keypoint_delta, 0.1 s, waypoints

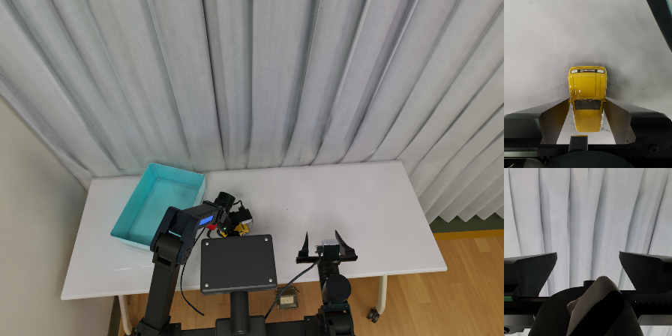R 214 862 338, -2 6 100, -100 5 -3, 84. L -74 1115 448, 25 96 9, -38 2 92, 43. Camera 1134, 0 83 56, 100 0 0

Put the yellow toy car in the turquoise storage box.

L500480499505499486492501519
